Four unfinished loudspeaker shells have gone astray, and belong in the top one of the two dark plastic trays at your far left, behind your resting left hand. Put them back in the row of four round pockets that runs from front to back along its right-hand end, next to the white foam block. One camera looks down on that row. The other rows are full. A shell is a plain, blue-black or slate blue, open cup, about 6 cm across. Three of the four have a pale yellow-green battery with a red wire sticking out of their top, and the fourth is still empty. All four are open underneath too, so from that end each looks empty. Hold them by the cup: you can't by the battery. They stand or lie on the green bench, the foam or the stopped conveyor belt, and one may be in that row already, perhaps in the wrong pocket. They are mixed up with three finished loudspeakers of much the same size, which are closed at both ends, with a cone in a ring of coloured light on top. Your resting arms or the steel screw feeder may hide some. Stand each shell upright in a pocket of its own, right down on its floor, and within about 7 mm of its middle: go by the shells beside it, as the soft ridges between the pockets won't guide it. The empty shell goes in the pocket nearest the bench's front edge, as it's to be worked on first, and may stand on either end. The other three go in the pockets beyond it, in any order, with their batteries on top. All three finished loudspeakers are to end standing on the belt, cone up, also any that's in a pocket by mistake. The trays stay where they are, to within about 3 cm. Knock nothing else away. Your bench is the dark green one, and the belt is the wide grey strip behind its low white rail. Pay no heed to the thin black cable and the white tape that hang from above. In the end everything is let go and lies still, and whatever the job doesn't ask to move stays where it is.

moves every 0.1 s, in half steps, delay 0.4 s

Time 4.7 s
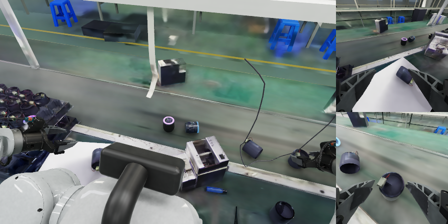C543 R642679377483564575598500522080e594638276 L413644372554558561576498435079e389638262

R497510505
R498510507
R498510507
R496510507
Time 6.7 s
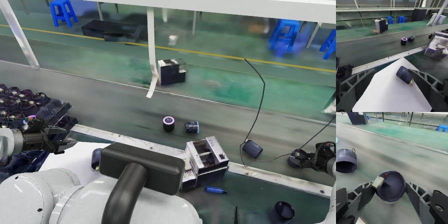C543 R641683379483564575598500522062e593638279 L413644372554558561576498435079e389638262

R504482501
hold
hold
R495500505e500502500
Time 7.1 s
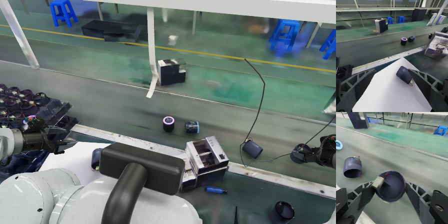C543 R640674379483565574598501522062e595636278 L413644372554558561576498435079e389638262

R480502524502498501490e496504507
R456504551507496504490e491506519
R428506578510492508490e486510531
R403506599513490509490e480512541
R378500616515490510490e474512549
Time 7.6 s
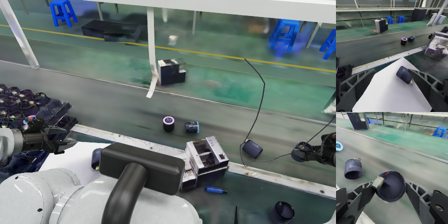C543 R640672380483564575598500522062e595636278 L413644372554558561576498435079e389638262

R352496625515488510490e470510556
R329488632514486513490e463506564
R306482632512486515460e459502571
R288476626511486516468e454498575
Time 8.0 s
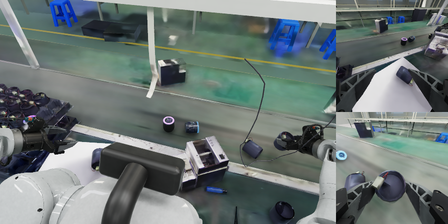C543 R628672394478557579597503525062e593637283 L413644372554558561576498435079e389638262

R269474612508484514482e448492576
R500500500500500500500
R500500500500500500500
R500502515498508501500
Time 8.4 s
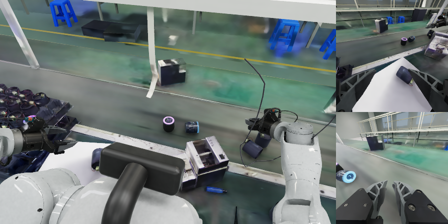C543 R596669421467545583594510533018e586639295 L413644372554558561576498435079e389638262

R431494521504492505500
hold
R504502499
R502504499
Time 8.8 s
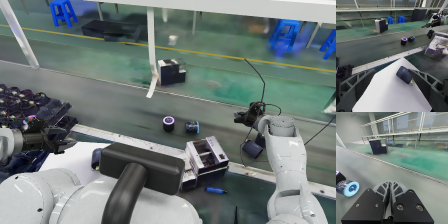C543 R577667431463541583593514535000e583637301 L413644372554558561576498435079e389638262

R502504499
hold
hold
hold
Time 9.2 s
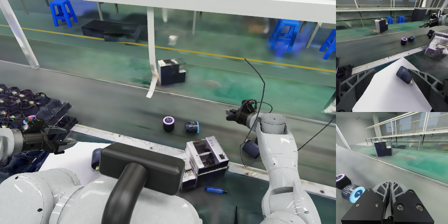C543 R573666433460540583592514537000e581638303 L413644372554558561576498435079e389638262

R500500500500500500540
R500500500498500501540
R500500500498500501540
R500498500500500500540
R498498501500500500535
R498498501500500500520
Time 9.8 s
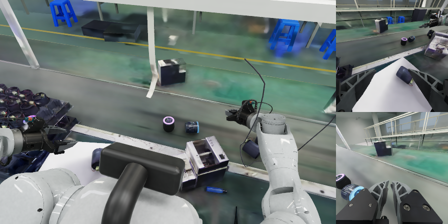C543 R573666433461540583592514537011e581638303 L413644372554558561576498435079e389638262

R500500500500500500507
hold
hold
hold
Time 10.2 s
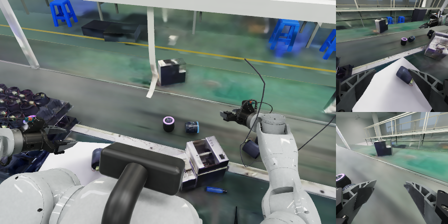C543 R573667433461540583592515537075e581638303 L413644372554558561576498435079e389638262

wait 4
R501498502e500498500
R502488508504502499500e502496501
R506476515507506496500e506494500
R510466520509510495500e508490500
R513454524509512495500e511486501
R513448525511514495500e513482501
R516442527514516496500e516478500
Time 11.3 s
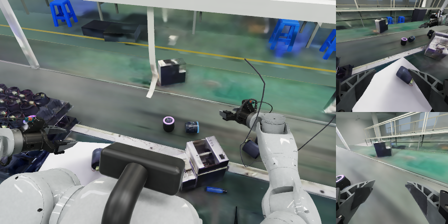C543 R573666433461539583592514536078e581637303 L413644372554558561576498435079e389638262

R517442524512518497500e516476500
R520442521512520497500e518474499
R519444518510522499500e518474497
R523454510506526500500e520472497
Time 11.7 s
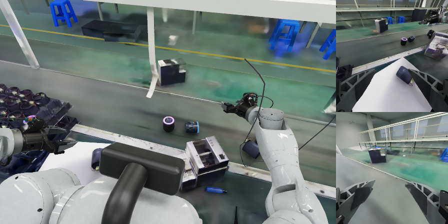C543 R576657438470534589595510528078e583635303 L413644372554558561576498435079e389638262

R524460504504528501500e519470495
R528474497501528502500e519470495
R530488488497528505500e519470493
R535502478493530506500e520470490
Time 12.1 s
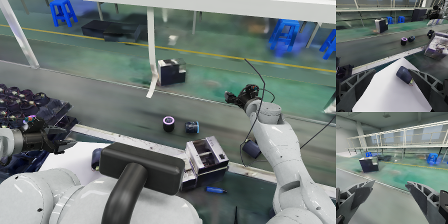C543 R580646443485526595599508513078e587630303 L413644372554558561576498435079e389638262

R539514469491532505500e520470490
R540526458487534506500e518472489
R540540448483534505500e518472489
R540548440479532506500e517474487
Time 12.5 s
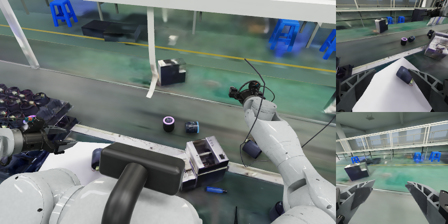C543 R587641442509527596598513487078e591624301 L413644372554558561576498435079e389638262

R539552431476530504500e515476488
R540552425476530504500e515476486
R535552422476530502500e513478488
R530548421477526500500e511482489
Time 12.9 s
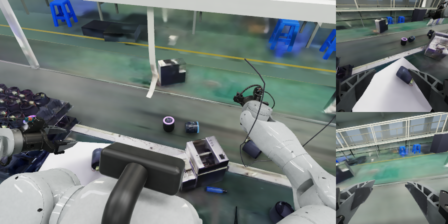C543 R596648432531538587591516461078e594618299 L413644372554558561576498435079e389638262

R523544425478522502500e509484489
R523538432480520501500e508486490
R518526443484516500500e506488492
R511518458488512501500e505492495
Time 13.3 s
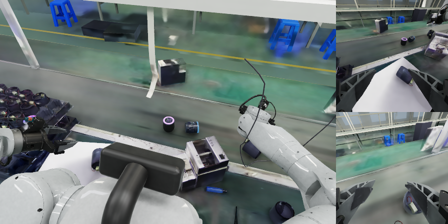C543 R604660416547554569579510439078e597614297 L413644372554558561576498435079e389638262

R508508475494506500500e503494495
R504502491e501498498
R503500497
hold
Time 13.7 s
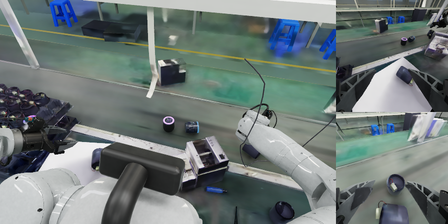C543 R608668403555564554569501428078e598612295 L413644372554558561576498435079e389638262

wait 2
R507508504
R513516511
R514524513
R512526513
R508520508
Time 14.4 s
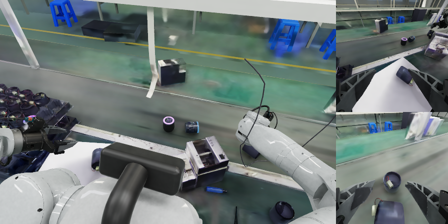C543 R609669401556564552568500427078e599611295 L413644372554558561576498435079e389638262

R506520507
R504522507
R502524506
R501520504
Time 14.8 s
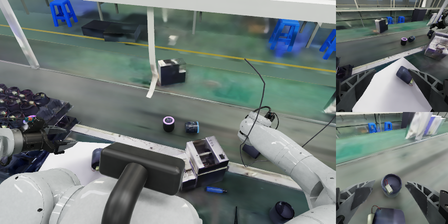C543 R612672403556564552568500427078e598612296 L413644372554558561576498435079e389638262

R501518504
R501518504
R501518504
R501516504
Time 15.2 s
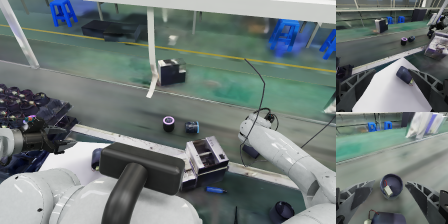C543 R613675405556564552568500427078e597614297 L413644372554558561576498435079e389638262

R501514504
R499512502
R499512502
R501514504
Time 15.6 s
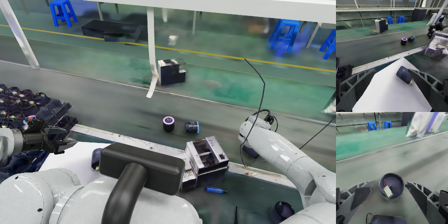C543 R614678405556564552568500427078e596615298 L413644372554558561576498435079e389638262

R501514504
R501514502
R499512502
R499512502
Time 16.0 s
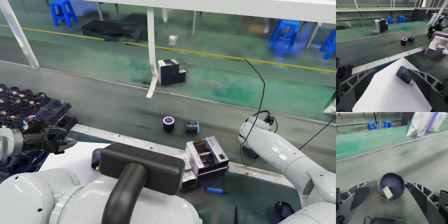C543 R615680406556564552568500427078e596615299 L413644372554558561576498435079e389638262

R499512504
R501514504
R499510502
R498506499500500500460
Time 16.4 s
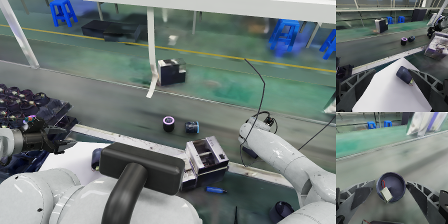C543 R615682406556564552568500427078e595616299 L413644372554558561576498435079e389638262

R496504501500500500460
R496504499500500500460
R498504499500500500460
R498504499498500501460
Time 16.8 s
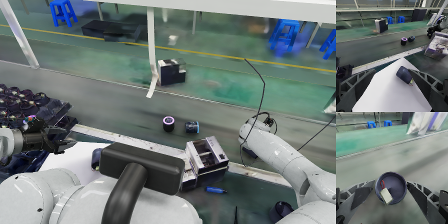C543 R616683407556564552568500427078e595617300 L413644372554558561576498435079e389638262

R498504499498500501460
R498504499
R498504499
R498504499
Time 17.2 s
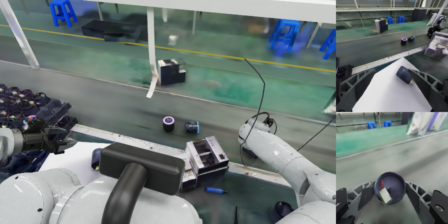C543 R616683407556564552568500426062e595617300 L413644372554558561576498435079e389638262

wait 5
R498486501
R498468501
R501444502
R507424504
R506420507
R506420507
R506448507
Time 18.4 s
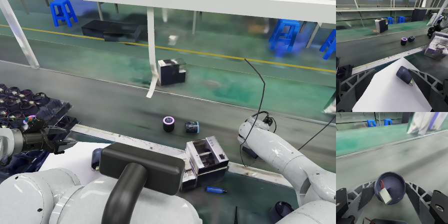C543 R614681406556566551568499427062e595615300 L413644372554558561576498435079e389638262

R506472507
R505490503
R505490503
R505490503
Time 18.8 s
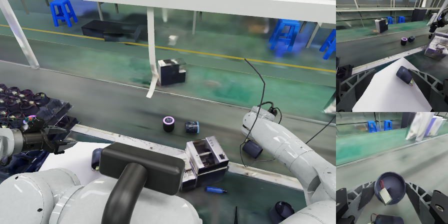C543 R615669406556565551568499427062e597611298 L413644372554558561576498435079e389638262

R505490503
R504492501
R504494501
R502496501
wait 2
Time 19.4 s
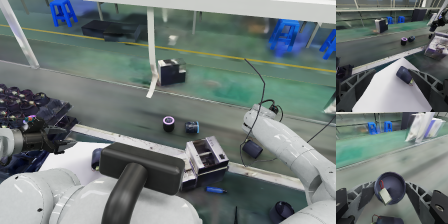C543 R615667407556565551568500427062e597610298 L413644372554558561576498435079e389638262

hold
hold
R462496521504490499490e496498507
R354488567510460499490e482488534
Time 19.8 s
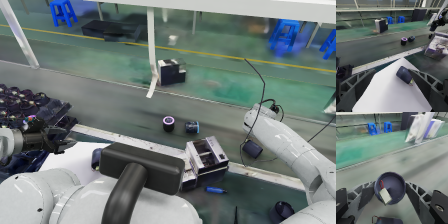C543 R615666407556565552568500426062e597610299 L413644372554558561576498435079e389638262

R207480604515422500490e460474567
R282484568508444500490e468480550
R230484536508432500490e458468559
R112490498510396497490e434446578
R198496480505422496490e446462560
R238516420500426492490e441454551
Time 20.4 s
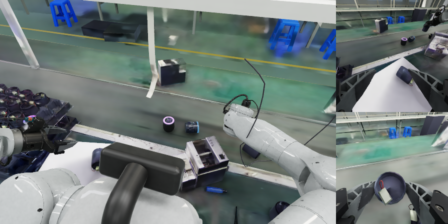C543 R581663421536560571587505452062e592607306 L413644372554558561576498435079e389638262

R196546349497400488490e421434559
R279538372495426491490e439454542
R369550368492444488490e447458527
R378558347491440488490e441452526
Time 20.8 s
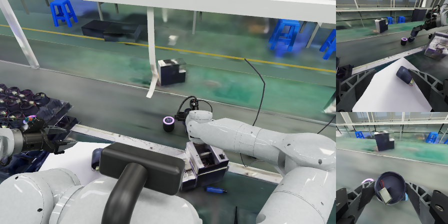C543 R521662420492556583600505506062e582599318 L413644372554558561576498435079e389638262

R406556360489450489490e448464520
R477526446496482493490e479482508
R499506490
hold
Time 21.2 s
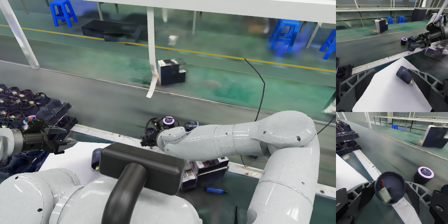C543 R482668397459559570587501550062e572591325 L413644372554558561576498435079e389638262

hold
R499504498
R499504498
hold
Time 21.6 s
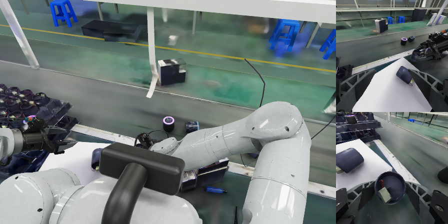C543 R470675380448564557574500568062e565586328 L413644372554558561576498435079e389638262

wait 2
R500508500
R500514500
R499516498
R499514498
R500512500
R502512499
R500512500
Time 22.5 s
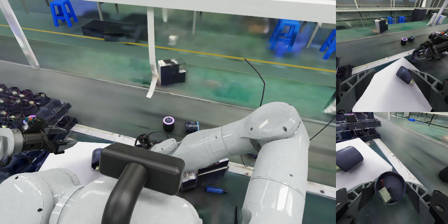C543 R470676380448564557574500568062e565586328 L413644372554558561576498435079e389638262

R499512498
R499512498
R499512498
R500510500
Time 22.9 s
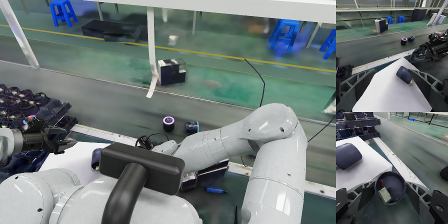C543 R470679380448564557574500568062e564588329 L413644372554558561576498435079e389638262

R500510500
R499512498
R497512497
R498512499
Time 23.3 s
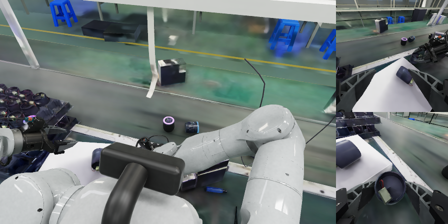C543 R470681380448564557574500568062e564589329 L413644372554558561576498435079e389638262

R501510498
R503510495
R503510495
R503510495
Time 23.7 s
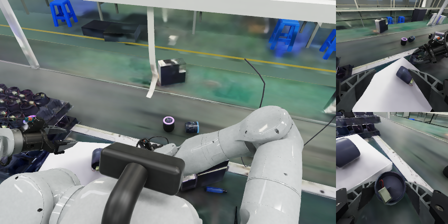C543 R470682380448563557574500568062e563590329 L413644372554558561576498435079e389638262

R503510495
R503510495
R503510495
R503510495
R503510495498500499518
R503510495498500499518
R503508495498498499515
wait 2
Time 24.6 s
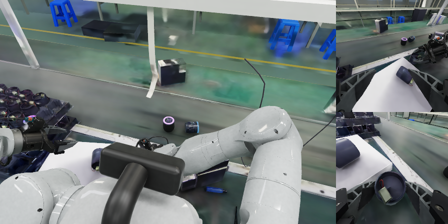C543 R470682380448563557574500568062e563591329 L413644372554558561576498435079e389638262

hold
hold
R502472501
R501444502
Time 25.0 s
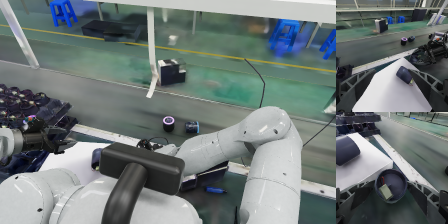C543 R470684379448564556573500568078e563590329 L413644372554558561576498435079e389638262

R497430503
R496436501
R498462501
R499484502
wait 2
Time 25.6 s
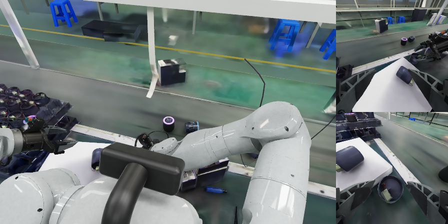C543 R471675379448565556573500568078e565586328 L413644372554558561576498435079e389638262

R499492511501504502500e498500501
R498476540504514505500e499506502
R499454581508526512500e497516505
R504434613507538519500e496526507
R519420638505550526500e494534510
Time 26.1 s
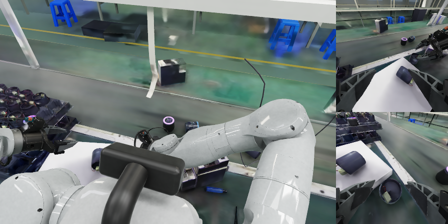C543 R470671380448564556574500568078e566584327 L413644372554558561576498435079e389638262

R538412649503560532500e492540510
R570414649495570536500e491546511
R597428637486576541500e490548509
R622452620479580545500e489552507
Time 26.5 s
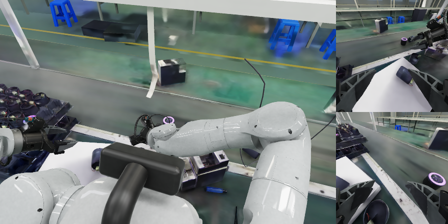C543 R472663395455558568584503553078e566586327 L413644372554558561576498435079e389638262

R639484591470582550500e489554505
R644520556461580554500e490554503
R639552524453574556500e492554500
R621578494447568558500e491552498
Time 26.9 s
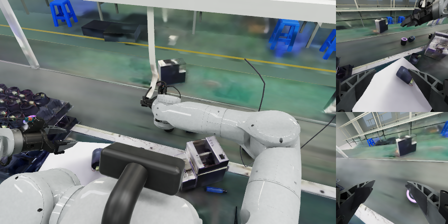C543 R491645428484554583595531498078e564595329 L413644372554558561576498435079e389638262

R595592470447560556500e491548496
R568594453450550553500e493544496
R545588444453542548500e495538495
R527574447459532540500e493532496
